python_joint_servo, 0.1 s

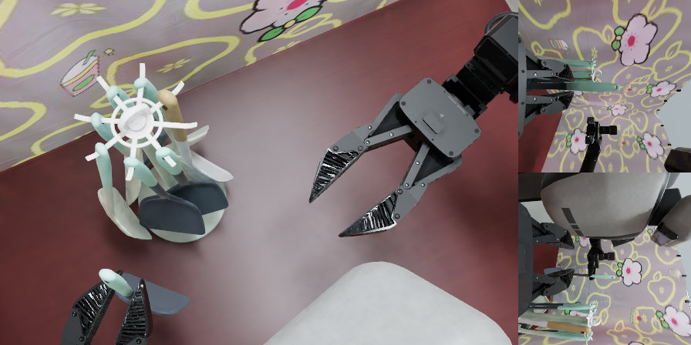R joints 10 -44 -8 -131 -48 19 83, 233 -91 385, -28 96 0, 96 28 0, 41. L joints 66 14 20 -154 26 -8 -42, 252 123 375, 68 -72 10, -73 -69 -1, 18. Camera 175 15 1017, 19 -9 -98, -42 -91 0
right.servo_j([0.170, -0.764, -0.136, -2.284, -0.846, 0.338, 1.449])
right.gripper.move(0.041)
left.servo_j([1.148, 0.244, 0.343, -2.690, 0.455, -0.145, -0.735])
left.gripper.move(0.018)

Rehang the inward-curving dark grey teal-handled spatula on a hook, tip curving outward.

left.servo_j([0.993, 0.268, 0.166, -2.619, 0.385, -0.101, -0.808])
left.gripper.move(0.000)
